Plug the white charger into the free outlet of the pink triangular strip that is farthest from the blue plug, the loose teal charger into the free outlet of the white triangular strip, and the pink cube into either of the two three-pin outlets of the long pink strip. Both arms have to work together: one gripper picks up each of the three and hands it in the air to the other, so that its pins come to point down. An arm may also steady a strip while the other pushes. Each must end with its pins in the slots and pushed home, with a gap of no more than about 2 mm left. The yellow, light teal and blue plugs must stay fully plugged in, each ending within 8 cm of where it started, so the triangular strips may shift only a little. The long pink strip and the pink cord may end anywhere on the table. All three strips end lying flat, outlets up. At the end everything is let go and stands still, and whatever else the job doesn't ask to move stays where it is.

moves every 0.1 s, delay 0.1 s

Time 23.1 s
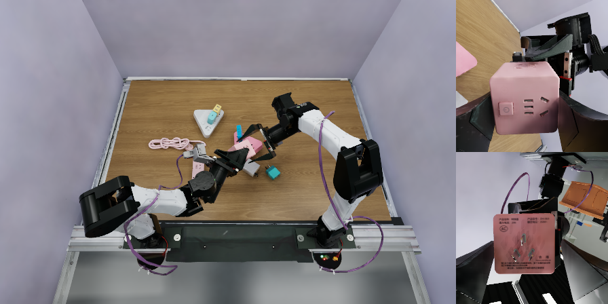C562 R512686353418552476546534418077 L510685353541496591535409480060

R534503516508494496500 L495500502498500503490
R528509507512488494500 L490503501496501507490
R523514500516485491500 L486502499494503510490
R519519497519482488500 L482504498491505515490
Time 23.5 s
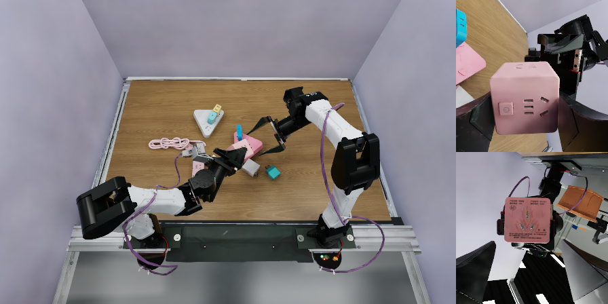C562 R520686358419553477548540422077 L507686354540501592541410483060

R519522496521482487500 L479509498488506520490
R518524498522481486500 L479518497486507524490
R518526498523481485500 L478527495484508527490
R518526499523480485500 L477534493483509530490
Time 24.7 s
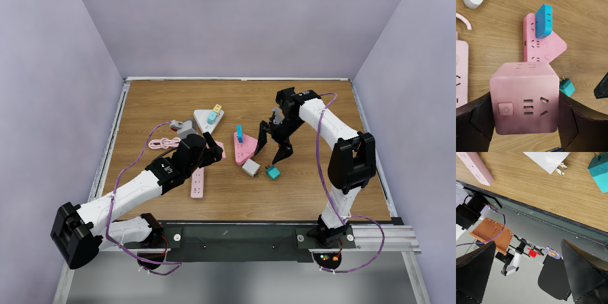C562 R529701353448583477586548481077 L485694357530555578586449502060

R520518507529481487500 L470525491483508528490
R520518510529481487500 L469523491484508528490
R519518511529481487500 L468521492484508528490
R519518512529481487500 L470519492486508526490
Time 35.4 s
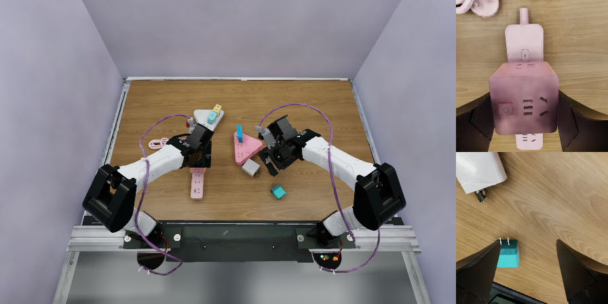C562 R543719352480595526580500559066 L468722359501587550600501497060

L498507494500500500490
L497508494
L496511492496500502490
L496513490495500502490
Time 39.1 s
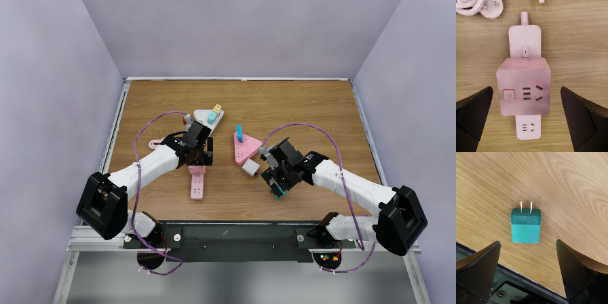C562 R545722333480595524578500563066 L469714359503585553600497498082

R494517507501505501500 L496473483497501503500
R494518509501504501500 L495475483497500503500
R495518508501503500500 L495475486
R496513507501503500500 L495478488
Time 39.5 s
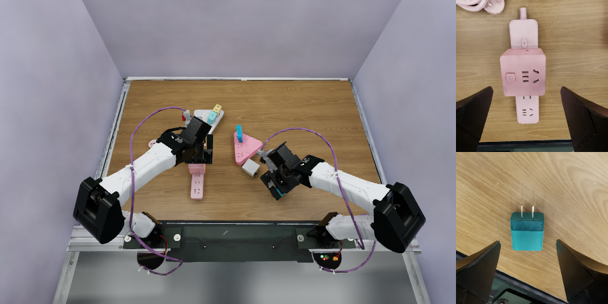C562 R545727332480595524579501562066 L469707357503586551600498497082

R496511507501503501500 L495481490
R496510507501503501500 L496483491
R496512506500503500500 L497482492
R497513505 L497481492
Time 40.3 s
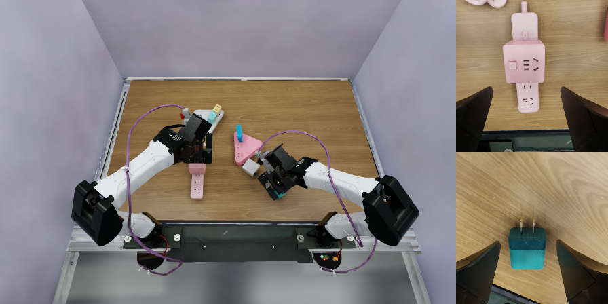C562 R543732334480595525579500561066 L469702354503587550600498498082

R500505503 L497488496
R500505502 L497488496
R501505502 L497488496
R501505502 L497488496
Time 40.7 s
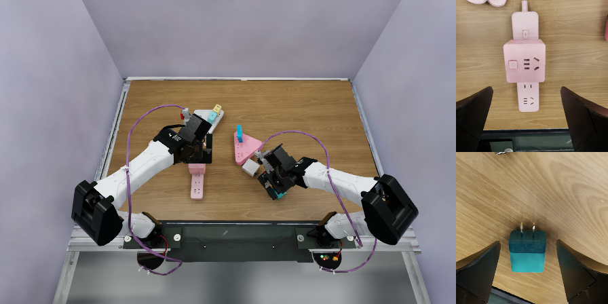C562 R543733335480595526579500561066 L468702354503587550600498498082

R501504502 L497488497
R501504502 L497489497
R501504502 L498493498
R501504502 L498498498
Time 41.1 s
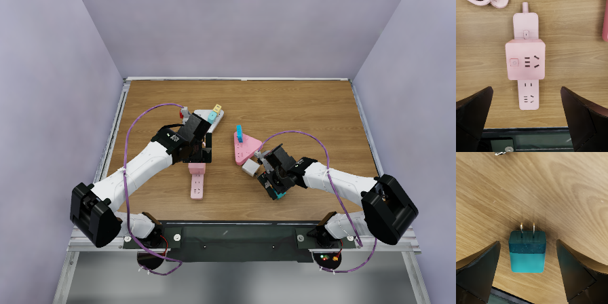C562 R543733335480594526579500561066 L468700354503586551600498498082

R501504502 L498499498
R501504501
R500502501
hold
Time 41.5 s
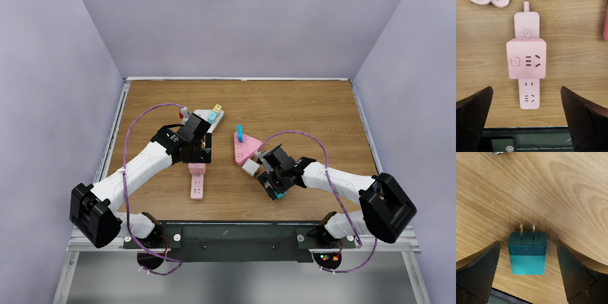C562 R543733335480595525580501560066 L468700354502586551600499498082

hold
hold
hold
hold
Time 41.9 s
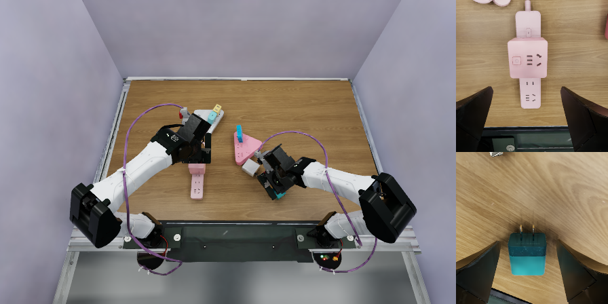C562 R543733335481595525580500560066 L468700353502586551600499498082

hold
hold
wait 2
R501501500500500500460
R500501500500500500460
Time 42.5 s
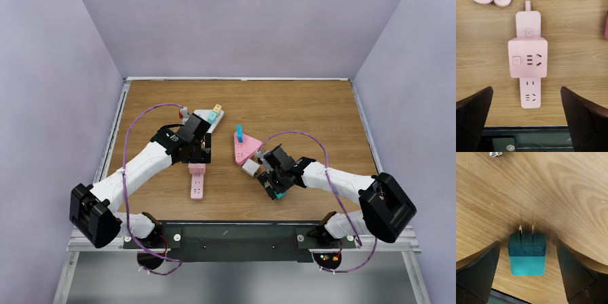C562 R543734335481595525580500560060 L467699353501586551600499498082

R500500500500500500460
R500500500500500500461
R500500500500500500461
R500500500500500500461
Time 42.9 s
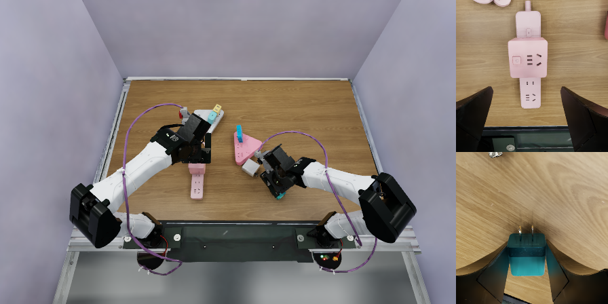C562 R543734335481595526580500559039 L467699353501586551600499498082

R500496500 L501498497500502501500
R500492500 L501496494501503502500
R495481500498501502490 L501491486502507506500
R490472500495502503490 L500487480503510509500
R480461500491504506490 L499484475503513513500
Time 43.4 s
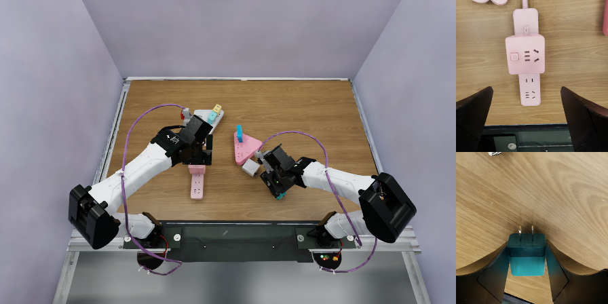C562 R543733335481595525581500559039 L469698351502585552600501494082

R470455501488505509490 L497483474503515516500
R475465496487505507490 L494488480502512515500
R475469491483505507490 L493491482502512516490
R475470487480506507490 L492493483503512517490
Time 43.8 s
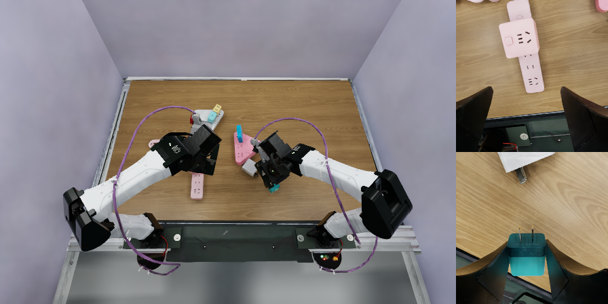C562 R535722338476595520583509555039 L471692343503583556597510480081

R475471489481506508490 L493494485503511516493
R470467491481507510490 L496493485503513516489
R470465489480507510490 L496492488503513517490
R473468489481506509490 L496493490503511516493
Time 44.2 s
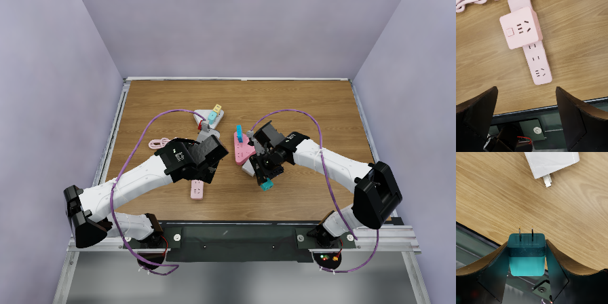C562 R527715338470595508585523547039 L472689338500581558592522469066

R470465490481507510490 L498495491503513517489
R470463488479507510490 L498498491503513519490
R473466489481506510490 L498500493503512519492
R471465490481506510490 L501499492504514520500
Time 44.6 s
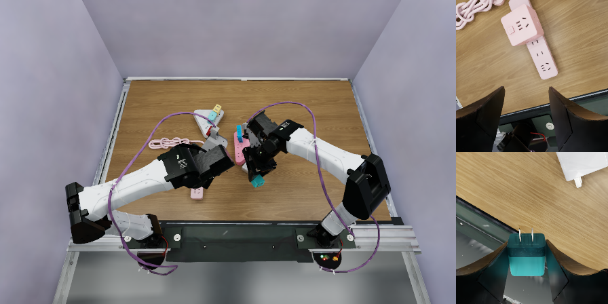C562 R518707338463593497586536537039 L473686334500579562585532458052

R473465488480506510490 L501497493504515521500
R476467489482506509490 L504497492505517523500
R479471490485504508490 L506496492506518524500
R489478489489503506490 L506498494506518525500
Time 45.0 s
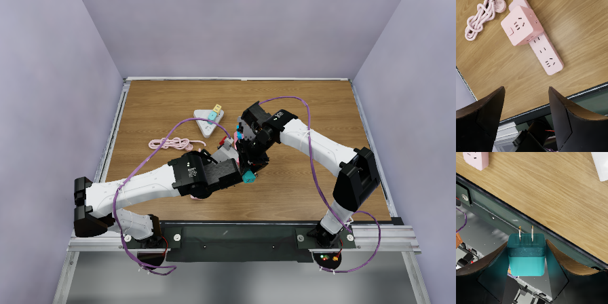C562 R510701338456589488585546526039 L476684330500576565572545447052

R493483490491501504490 L507498495506518525500
R496486491494500504490 L508498496507519524500
R497487493495499503490 L509498497507519524500
R497487494496499503490 L512498497507520524500
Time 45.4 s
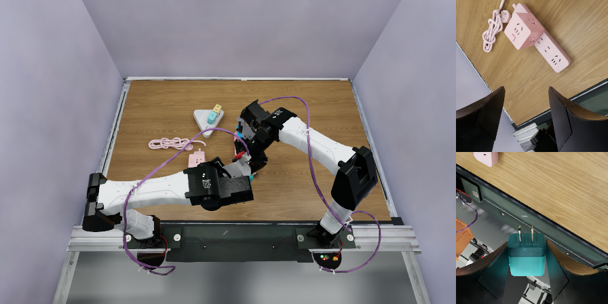C562 R509699337454587484585549521039 L481683327500572569552559438052

R497487494496499503490 L514499499508519525500
R497487495497499504490 L516500499508520525500
R496488495497499504490 L517501499508520525500
R496488495497499504490 L519502500508520525500
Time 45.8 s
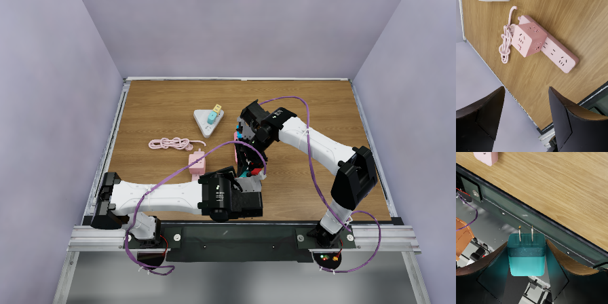C562 R509699337454587484585549521039 L486683324502568573529569434052

R496488495497499504490 L522502500508520524500
R497488495497499504490 L525504501508521524500
R497488495497499504490 L530506501508521523500
R497489496498499503490 L534508502508520522500
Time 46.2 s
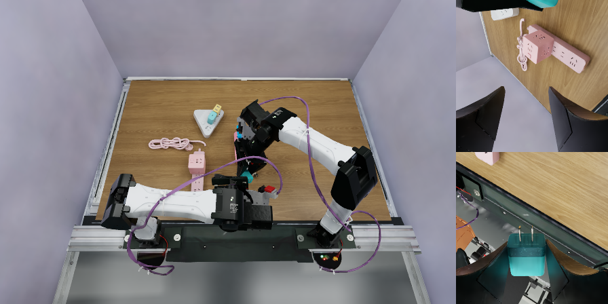C562 R509698336453587483585549520039 L492684323504565576502576435052

R498489497498499503490 L534509503507518520500
R498489497498499502490 L530509503507516517500
R498490497 L526508504506513514500
R498491497 L522506503505511511500
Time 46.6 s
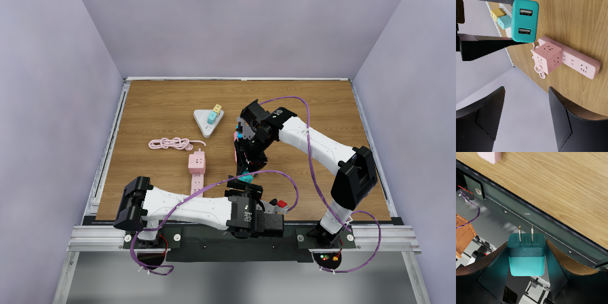C562 R508698336453586483584550520039 L501686322507562578480578440052

R499492497 L520506503505509510500
R499493497 L517507503504508509500
R499493497 L515507503504507509500
R498493497 L512507503504505507500
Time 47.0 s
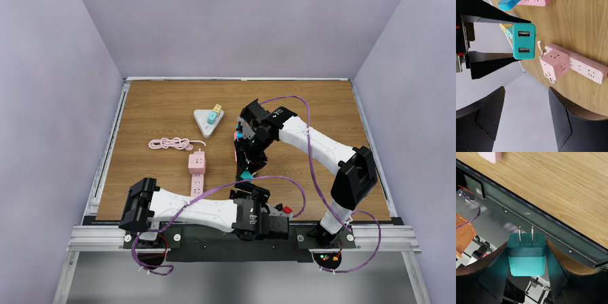C562 R508698336453586483584550520040 L506687323510561579471577444052

R498493497 L512507502504505507500
R498492497 L512507502504505507500
R498492497 L512507502503505507500
R498492497 L509507502503504506500
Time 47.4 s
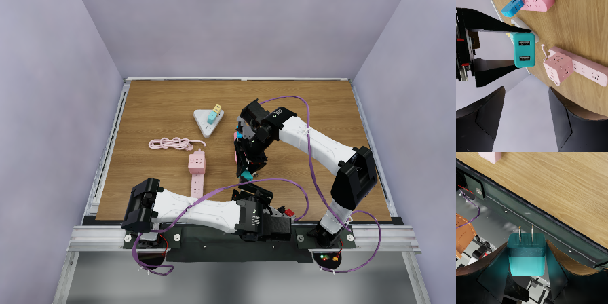C562 R508698336453586483584550520040 L508687323511560579466577446052

R498493497 L506506502503502505500
R499493497 L504506502503502505500
R499494498 L503506502503501505500
R499495497 L503506502502501505500
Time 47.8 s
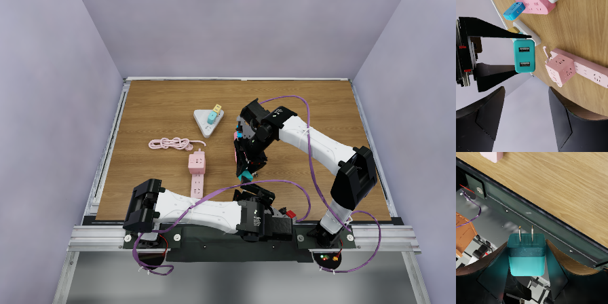C562 R508697336453586482584550520040 L509687323512560579465577447052

R499495498 L503506502502501505500
R499495498 L503506502502501504500
R499495498 L503506502502501505500
R499495498 L502506502502501505500
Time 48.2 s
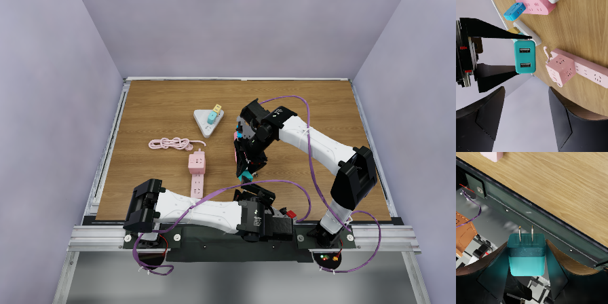C562 R508697336452586482584551520040 L510687323512560579464577447052

R499495498 L502506502502501505500
R499495498 L502506502502501505500
R500497499 L502506502502501505500
L502506502502501505500
L502506502502501504500
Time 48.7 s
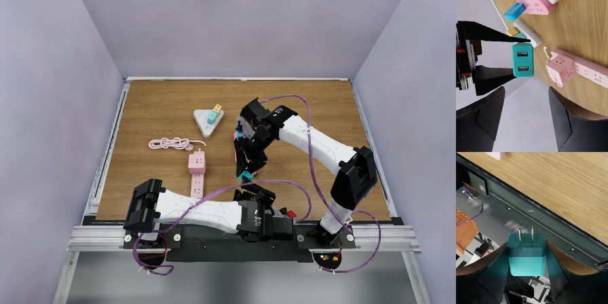C562 R508696336452585481583552520040 L510687323512560579464577447052

L502506502502501504500
L502506501502501504500
L501505501502501503500
L501505502502500503500
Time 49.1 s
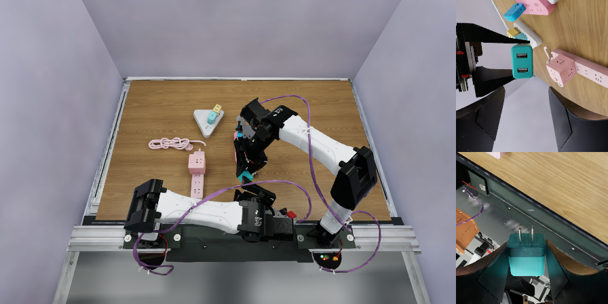C562 R508696335452585481583552520040 L510688323511560579463577448052

L501505502502500503500
L501505501502500503500
L501505501502500503500
L501504501502501503500
L501504501502501503500
L500503501502501503500
L500504501502500503500
L501505504502500502500
L502506507502501502500
L503509514503501502500
L503512520503501501500
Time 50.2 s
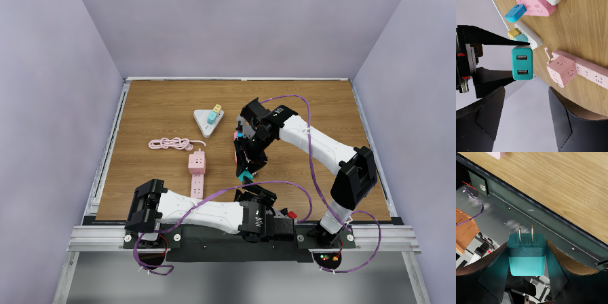C562 R508696336452585481583552519040 L511688323512559580463577448052

L500512518503500502500
L500510519503500501500
L501507516
L500508516
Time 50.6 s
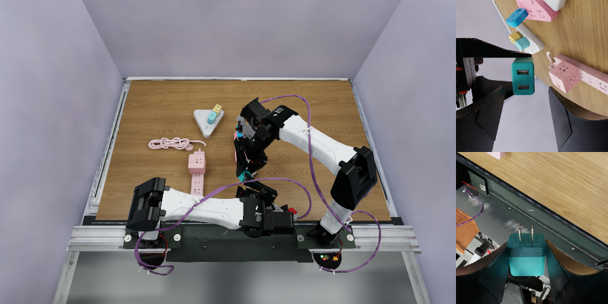C562 R508696336452585481583552520040 L512691327512558580462578449052

L498506515
L498505513
L498505512
L497506512
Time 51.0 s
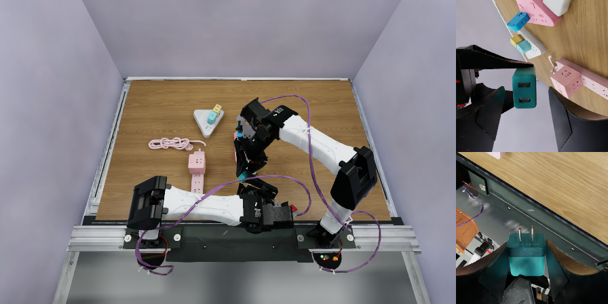C562 R508696336452585481583552520040 L513693330513558581462578450052

L496506511
L496505510
L496504507
L495503506
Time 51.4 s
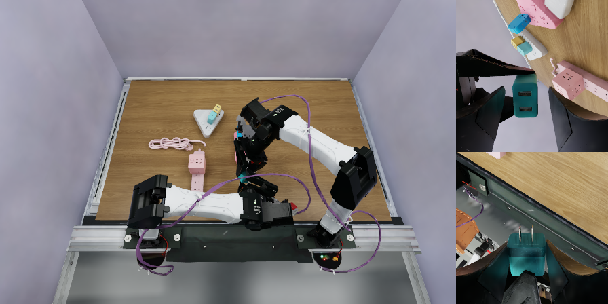C562 R508696336452585481583552520040 L514694332513557581462578451052

L495503505
L494503504
L494503504
L493503504
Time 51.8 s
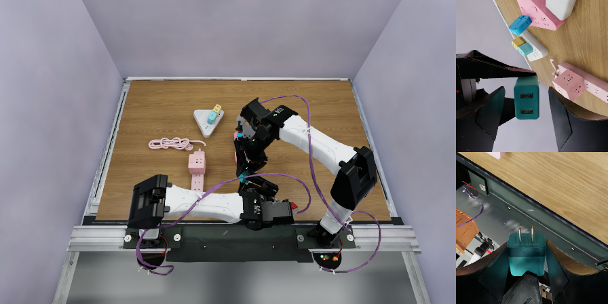C562 R508696336452585481583552520040 L514694333513557581462579451052

L493503504
L493503504
L493503504
L493503504
L494501504
L496499503
L497499503
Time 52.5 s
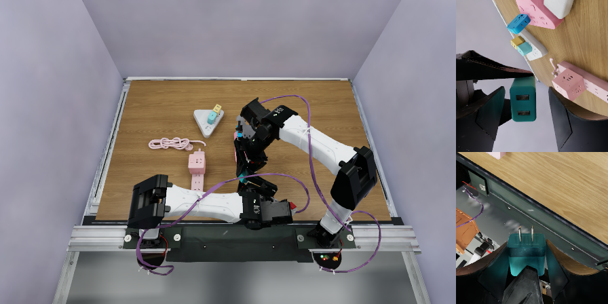C562 R508696336452585481583552520040 L513695333513557581461578451052

L496499503
L496499503
L496499502
L496499502
L496499502
L496499502
L496499502
L497499502
L498500502
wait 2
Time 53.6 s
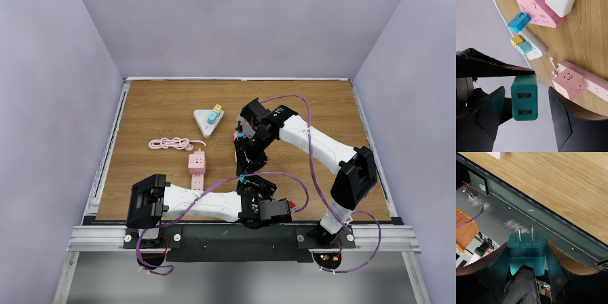C562 R508696336452585481583552520040 L513694333513557581462578451052

hold
L499501500500500500460
L499501500500500500460
L500500500500500500460
L500501500500500500476
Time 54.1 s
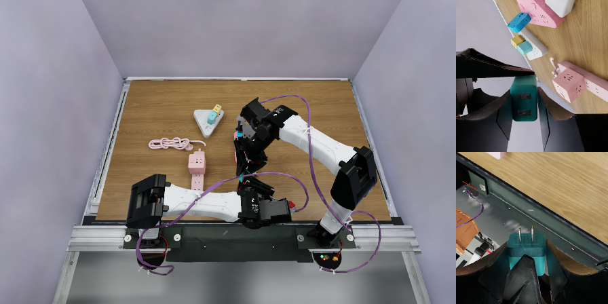C562 R508696336452585481583552520040 L513695334513557581462579451025

L500500500500500500476
L500501500500500500476
R500500500501500500519
R500500500500500500519
R500500500500500500518
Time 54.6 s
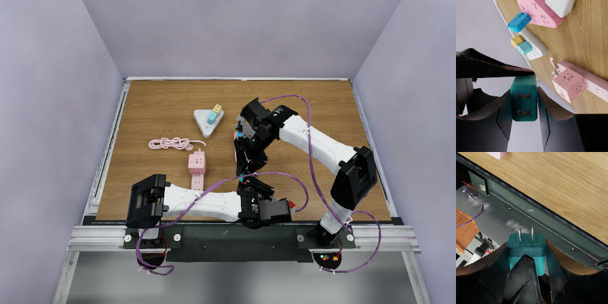C562 R508696336452585481583552520048 L513695334513557581462579451025

hold
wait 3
R500498503
R501495507
R504489516
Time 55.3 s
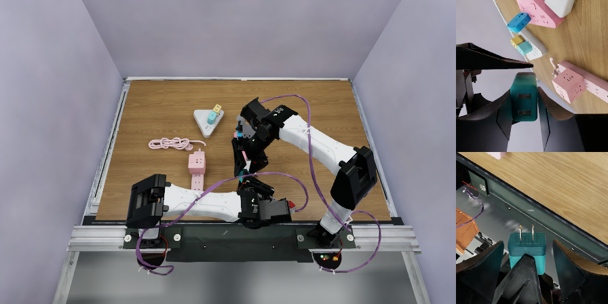C562 R508695336451585481583552520057 L513695334513557581462579451025

R508484523501499500500
R520483526502497499500 L496500502499499499490
R530484523503495497500 L491501504499497497490
R542490513505492496500 L484502507497494494490
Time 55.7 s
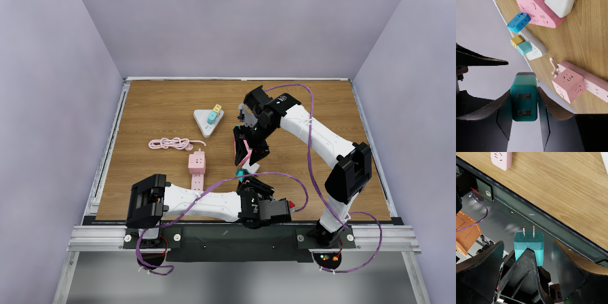C562 R510690345450585484583552521057 L512695334512557581462579451025

R548495506506490494500 L480502509496492492490
R546499500506490494500 L481502508495492490490
R548498498508489494500 L480505509494491488490
R551497497511489495500 L480508510493490486490
